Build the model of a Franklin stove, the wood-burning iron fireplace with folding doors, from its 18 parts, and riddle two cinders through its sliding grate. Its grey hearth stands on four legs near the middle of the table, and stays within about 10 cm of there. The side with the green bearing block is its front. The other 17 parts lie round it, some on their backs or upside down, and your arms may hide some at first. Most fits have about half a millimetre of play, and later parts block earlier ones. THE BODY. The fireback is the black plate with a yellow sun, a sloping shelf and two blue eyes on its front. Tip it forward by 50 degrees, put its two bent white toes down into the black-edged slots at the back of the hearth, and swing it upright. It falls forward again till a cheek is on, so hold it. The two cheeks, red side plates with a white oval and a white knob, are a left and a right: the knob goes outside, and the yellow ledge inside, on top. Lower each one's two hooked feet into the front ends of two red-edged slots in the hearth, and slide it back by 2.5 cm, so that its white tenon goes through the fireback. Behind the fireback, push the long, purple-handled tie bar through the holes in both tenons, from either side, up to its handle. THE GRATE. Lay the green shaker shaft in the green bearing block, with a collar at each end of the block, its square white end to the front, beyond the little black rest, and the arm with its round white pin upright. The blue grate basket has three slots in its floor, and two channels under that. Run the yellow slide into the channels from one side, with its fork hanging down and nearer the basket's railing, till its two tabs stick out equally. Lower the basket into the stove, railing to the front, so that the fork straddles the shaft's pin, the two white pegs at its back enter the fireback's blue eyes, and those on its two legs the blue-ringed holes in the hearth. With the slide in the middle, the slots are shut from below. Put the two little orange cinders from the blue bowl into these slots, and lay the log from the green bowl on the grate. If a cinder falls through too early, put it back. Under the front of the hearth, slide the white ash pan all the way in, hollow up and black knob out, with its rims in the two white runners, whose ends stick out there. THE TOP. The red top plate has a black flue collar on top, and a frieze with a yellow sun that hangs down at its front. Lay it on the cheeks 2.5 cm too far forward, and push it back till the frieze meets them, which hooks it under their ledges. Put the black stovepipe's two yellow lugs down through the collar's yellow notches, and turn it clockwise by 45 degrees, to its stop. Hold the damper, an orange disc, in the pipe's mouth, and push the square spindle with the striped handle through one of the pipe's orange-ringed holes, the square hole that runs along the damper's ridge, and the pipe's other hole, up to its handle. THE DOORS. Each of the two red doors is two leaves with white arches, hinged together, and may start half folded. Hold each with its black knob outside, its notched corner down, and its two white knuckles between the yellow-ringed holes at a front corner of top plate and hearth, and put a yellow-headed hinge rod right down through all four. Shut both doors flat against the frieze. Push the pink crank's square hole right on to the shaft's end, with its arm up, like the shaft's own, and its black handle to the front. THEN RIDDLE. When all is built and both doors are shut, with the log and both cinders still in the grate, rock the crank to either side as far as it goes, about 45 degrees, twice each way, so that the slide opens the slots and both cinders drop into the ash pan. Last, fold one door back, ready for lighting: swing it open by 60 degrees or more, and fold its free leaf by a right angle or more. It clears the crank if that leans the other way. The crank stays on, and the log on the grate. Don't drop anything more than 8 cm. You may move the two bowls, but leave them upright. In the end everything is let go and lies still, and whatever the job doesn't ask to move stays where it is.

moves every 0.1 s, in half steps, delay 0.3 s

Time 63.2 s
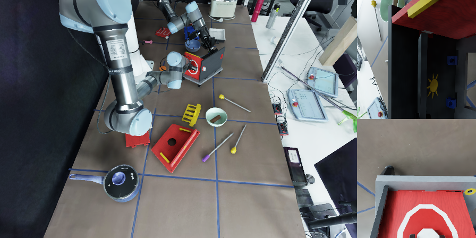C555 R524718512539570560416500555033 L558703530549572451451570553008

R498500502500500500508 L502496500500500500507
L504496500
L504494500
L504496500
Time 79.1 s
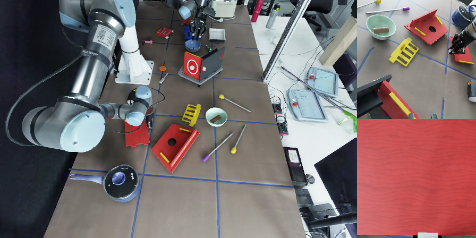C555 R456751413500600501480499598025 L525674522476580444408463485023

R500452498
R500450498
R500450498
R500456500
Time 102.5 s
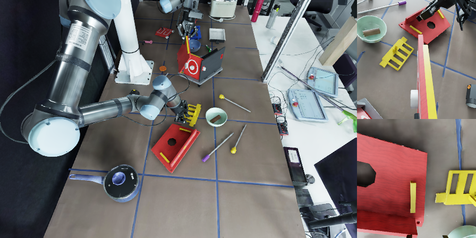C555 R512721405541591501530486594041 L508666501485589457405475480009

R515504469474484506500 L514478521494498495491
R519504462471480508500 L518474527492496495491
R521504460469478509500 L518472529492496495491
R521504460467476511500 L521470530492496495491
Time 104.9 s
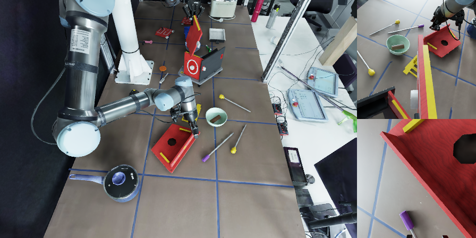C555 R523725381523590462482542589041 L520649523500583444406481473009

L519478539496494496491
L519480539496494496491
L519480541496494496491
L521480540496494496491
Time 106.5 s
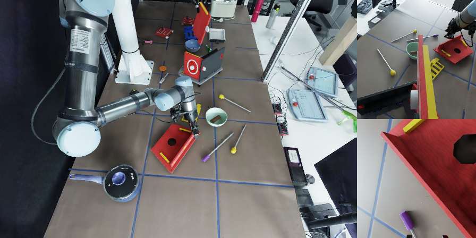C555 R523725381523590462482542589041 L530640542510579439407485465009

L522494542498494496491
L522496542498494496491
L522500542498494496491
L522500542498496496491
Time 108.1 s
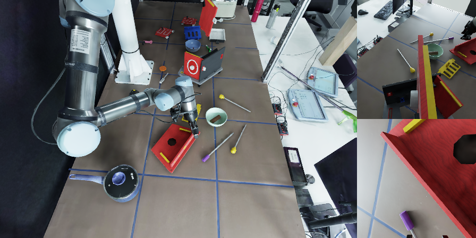C555 R523725381523590462482542589041 L540642564520575438409490459009

L521534532
L521534532498498496491
L519536531
L518540527500496496491
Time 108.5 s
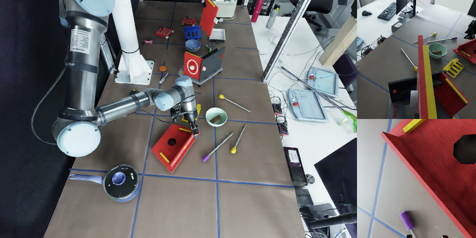C555 R523725381523590462482542589041 L542645568522575437410491458009

L518542525
L516544523
L514546519500498496491
L514546519
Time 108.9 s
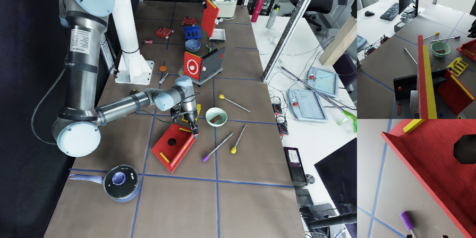C555 R523725381523590462482542589041 L545649572524574437410492457009

L513546517
L513548513
L513550511500498498491
L513550509
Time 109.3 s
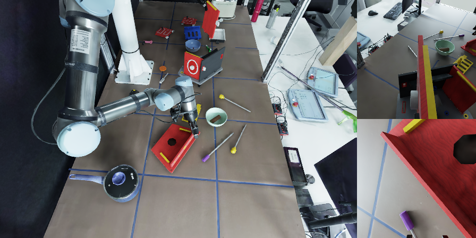C555 R523725381523590462482542589041 L546653575526573437410494456009

L511552509
L511552509498498498491
L511552509
L511550509498500496491
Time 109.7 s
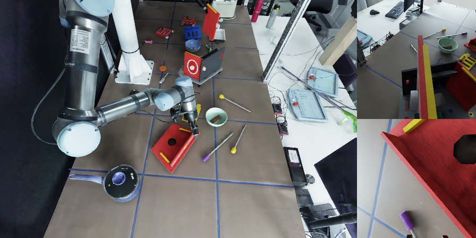C555 R523725381523590462482542589041 L548659576527573437410495456009

L510550505
L510552503
L510552501
L510552499500500498491
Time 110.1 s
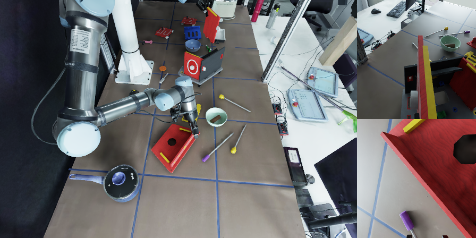C555 R523725381523590462482542589041 L549665578528572437411495455009

L510552499
L510554499
L510554499500498498491
L510554497
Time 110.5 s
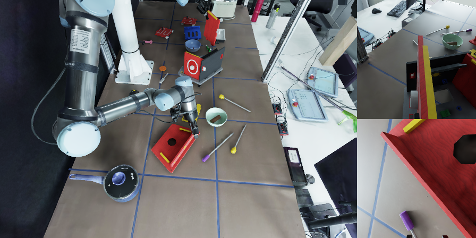C555 R523725381523590462482542589041 L551670578528572437411496455009

L510552495
L509552493
L509552491500500498491
L509552491
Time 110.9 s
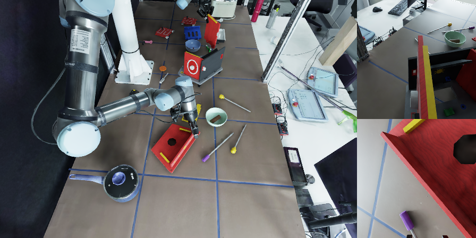C555 R523725381523590462482542589041 L552676578529572437411497455009

L509552489
L509552487
L509550487500500498491
L509550487
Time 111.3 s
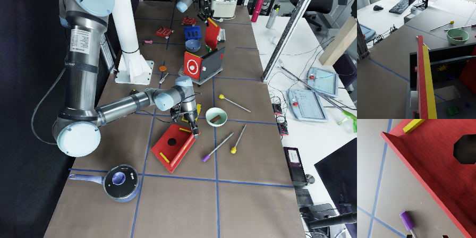C555 R523725381523590462482542589041 L553682578530572437411497455009

L509548485
L509544483
L508542481
L506538481500500498491
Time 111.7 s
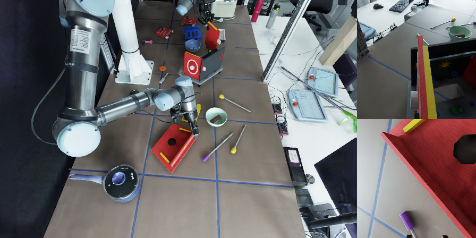C555 R523725381523590462482542589041 L554688577531572437411498455009

L506534481
L507532483
L505528484
L505526486
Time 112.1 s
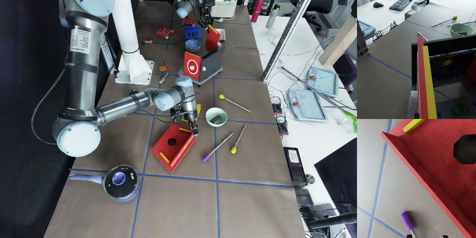C555 R523725381523590462482542589041 L555693575531571437411498454009

L503524486
L503522488
L503520488
L503518490
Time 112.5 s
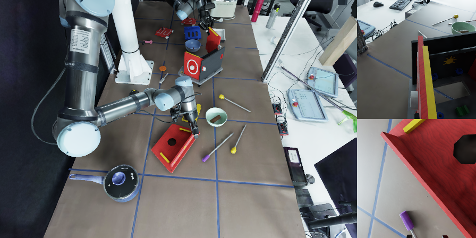C555 R523725381523590462482542589041 L556696574531571437411499454009

L503516490
L501516490
L501514490
L501512490
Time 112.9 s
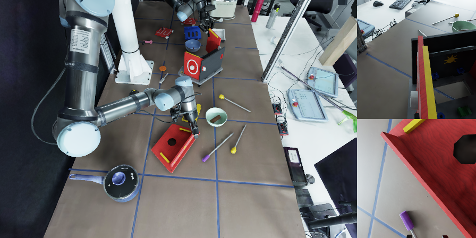C555 R523725381523590462482542589041 L557698573531571437411499454009

L501512492
L501510492
L501510492
L499508492
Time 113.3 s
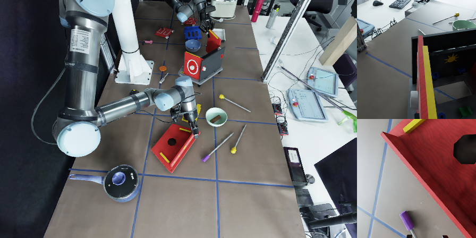C555 R523725381523590462482542589041 L557700573531571437411499454009

L499508492
L499508492
L501510492
L501510492
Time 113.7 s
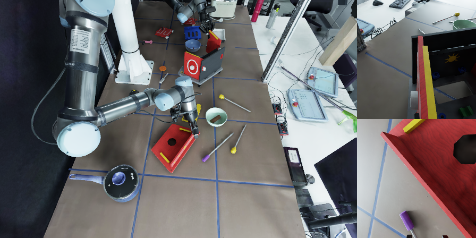C555 R523725381523590462482542589041 L557701572531571437411499454009

L501510492
L501510492
L499510492
L499508492
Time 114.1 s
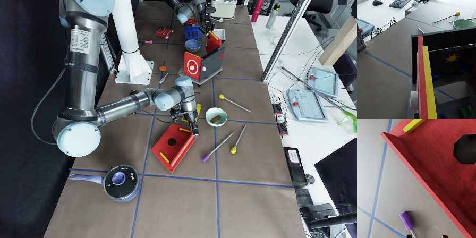C555 R523725381523590462482542589041 L557701572531571437411499454009

L499506492
L500504494
L500502494
L500502496
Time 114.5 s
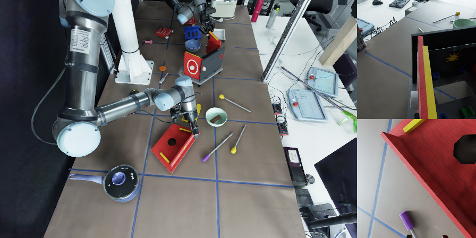C555 R523725381523590462482542589041 L558702571531571437411499454009

L498502496
hold
hold
hold
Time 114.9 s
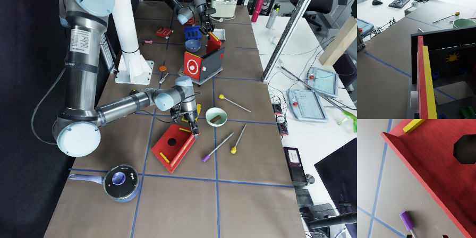C555 R523725381523590462482542589041 L558703571531571437411499454009

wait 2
L500500500496502496491
L500502498494502495491
L500502500494502495491
L500504502
L502508500
L502510500
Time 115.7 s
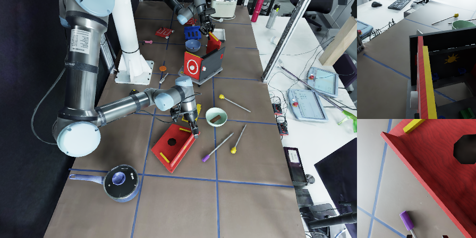C555 R523725381523590462482542589041 L557702570532570436411499455009

L502512498
L504512496
L504512496
L504512496
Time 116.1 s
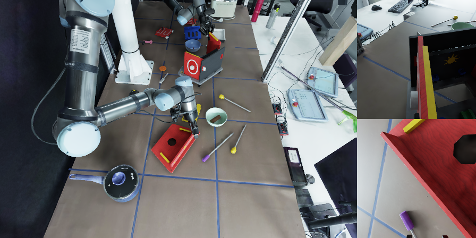C555 R523725381523590462482542589041 L557703570532568435411500455009

L502512498
L502512498
L500510498
L500510498
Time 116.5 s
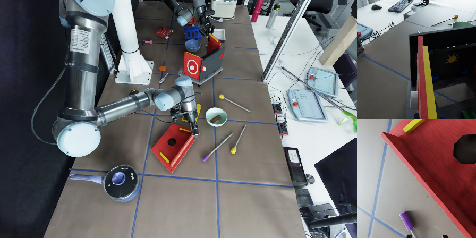C555 R523725381523590462482542589041 L558705570532568435411500455009

L500508500
L500508500
L500508500
L500508500
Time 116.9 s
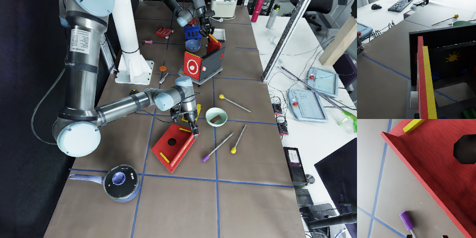C555 R523725381523590462482542589041 L558706570532568435411500455009

L500508500
L500508500
L500508500
L502506500
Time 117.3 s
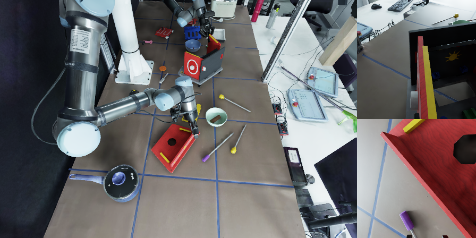C555 R523725381523590462482542589041 L558707570533568435411500455009

L502508500
L502508500
L500508500
L500506500
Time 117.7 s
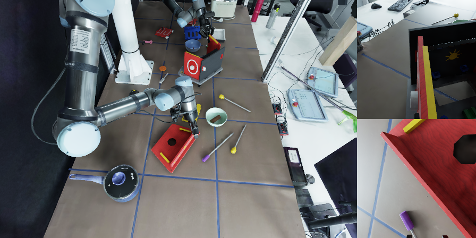C555 R523725381523590462482542589041 L558708570533568435411500455009

L500504500
hold
hold
hold
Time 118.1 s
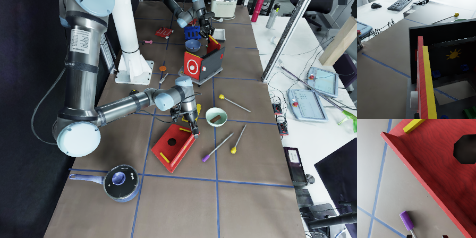C555 R523725381523590462482542589041 L558708570532568435411500455009

L502502498
L502502496
L504502496
L503502494
L503502494
L503502494
L503500494
L503500494
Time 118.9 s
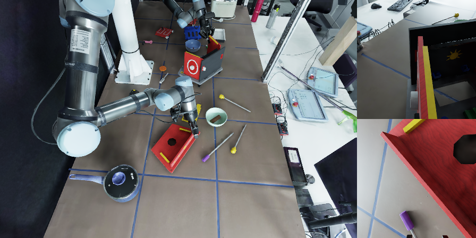C555 R523725381523590462482542589041 L558709569533568435410500455009

L503500492
L505502492
L505502492
L505502492498500502491
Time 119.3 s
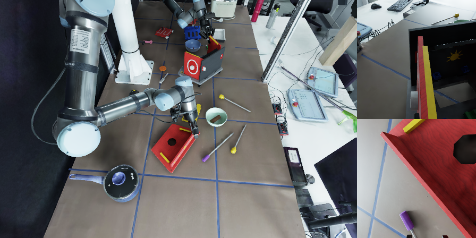C555 R523725381523590462482542589041 L559709568533568435410500455009

L505500492
L505500492
L505500492
L505500492
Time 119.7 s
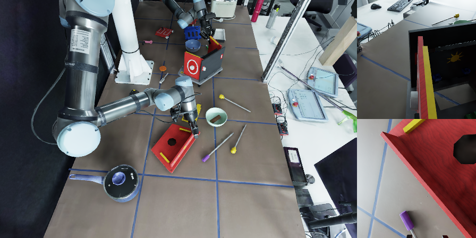C555 R523725381523590462482542589041 L559709567532568434410500455009

L505500494
L505502494
L504502496
L504500496
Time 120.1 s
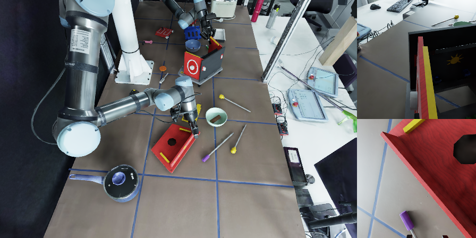C555 R523725381523590462482542589041 L560709565532568434410499455009

L504500496
L504500496
L504500496
L504500496
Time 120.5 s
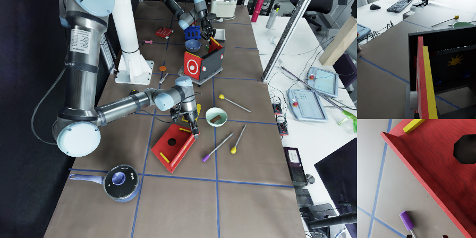C555 R523725381523590462482542589041 L560709565532568434410499456009

L504502496
L504502496
L504500496
L503500494
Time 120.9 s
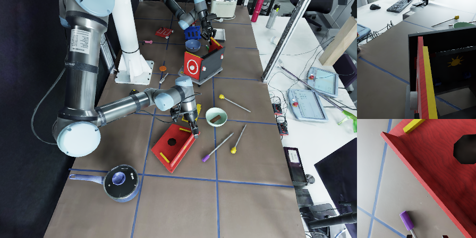C555 R523725381523590462482542589041 L561709564532568434410499455009

L504500496
L502500498
L502502498
hold
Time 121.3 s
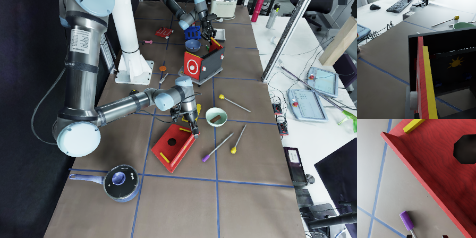C555 R523725381523590462482542589041 L561709563532568434410499455009

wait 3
R504500496500498504500 L500502502502500498521
R507502489503494508500 L500502502502500498521
R510508481503492512500 L500502502502500498521
R514514475503488516500 L500502502500500500521
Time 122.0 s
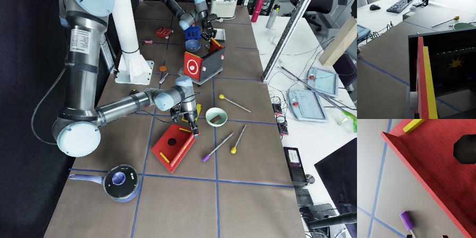C555 R523725381523590462482542589041 L561709563532568434410499455009

R518520470505486518500 L495490508500500500513
R519524468508484519500 L491482517
R519526466510482521500 L488474523
R519526468510484519500 L488472527
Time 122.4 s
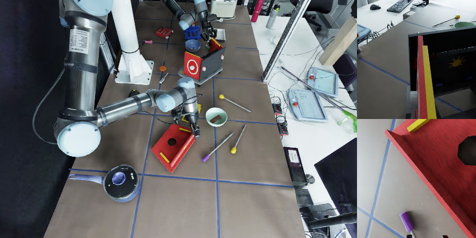C555 R524726380520591464477541589041 L561709563532568434410500455030

R519524468510484519500 L489468531
R521522468509482517500 L489466533
R521522468511482517500 L487466533
R521520468511482517500 L487464535
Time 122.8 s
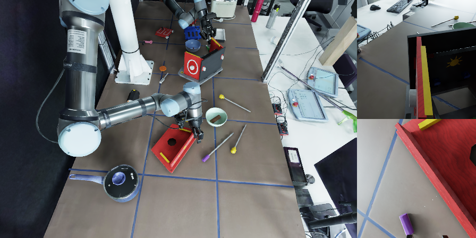C555 R526729376515594468468535588041 L560707565532568434410499456030

R523520468513480517500 L487466533
R523518466515480517500 L487466533
R525516466515478517500 L489476535512504503500
R527512466517478517500 L491484539525508508500
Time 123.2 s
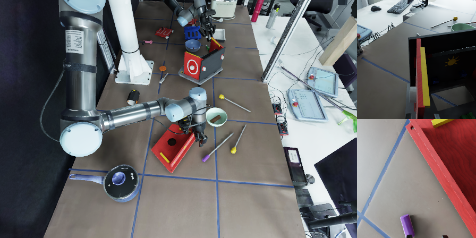C555 R528731372510596473459529587041 L558703568532568434410499456030

R527510466519478514500 L495496543535514511500
R529508465519478514500 L498506546541516513500
R529506465521478512500 L500512546543518512500
R529504467521476510500 L500516546543518512500
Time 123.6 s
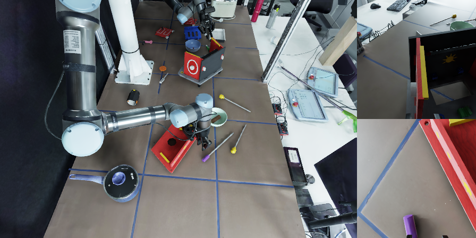C555 R531733368505598480450520584041 L557701572530571437410500457030

R529502467523476508500 L502518546541516511500
R529500467523476508500 L502520546539516511500
R522500476516482505500 L503514534529512508500
R518504480514486505500 L503516534527510508500
